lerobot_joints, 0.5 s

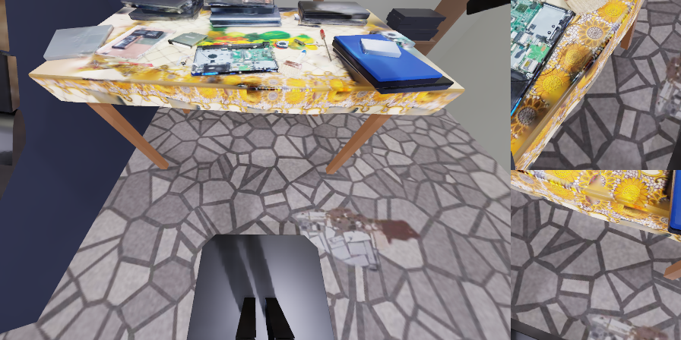R joints -87 68 50 -124 -88 -34 89, 498 -289 250, 60 23 -77, 35 -94 0, 99. L joints 72 -44 -32 85 93 -24 -88, 616 219 246, 37 -66 -65, -87 -49 1, 99. Torso joints 160. Base. Camera 219 27 295, 50 0 -87, 1 -100 0
{"right_j1.pos": -86.8, "right_j2.pos": 68.3, "right_j3.pos": 49.7, "right_j4.pos": -123.6, "right_j5.pos": -88.1, "right_j6.pos": -34.1, "right_j7.pos": 88.5, "right_grip.pos": 99, "left_j1.pos": 72.3, "left_j2.pos": -43.7, "left_j3.pos": -32.1, "left_j4.pos": 85.3, "left_j5.pos": 92.8, "left_j6.pos": -24.1, "left_j7.pos": -88.5, "left_grip.pos": 99, "t1.pos": 160.0, "forward.pos": 0.0, "left.pos": 0.0, "turn_left.pos": 0.0}

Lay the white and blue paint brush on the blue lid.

{"right_j1.pos": -86.8, "right_j2.pos": 68.3, "right_j3.pos": 49.7, "right_j4.pos": -123.6, "right_j5.pos": -88.1, "right_j6.pos": -34.1, "right_j7.pos": 88.5, "right_grip.pos": 99, "left_j1.pos": 72.3, "left_j2.pos": -43.6, "left_j3.pos": -32.1, "left_j4.pos": 85.3, "left_j5.pos": 92.8, "left_j6.pos": -24.1, "left_j7.pos": -88.5, "left_grip.pos": 99, "t1.pos": 160.0, "forward.pos": 18.8, "left.pos": 16.8, "turn_left.pos": -0.4}
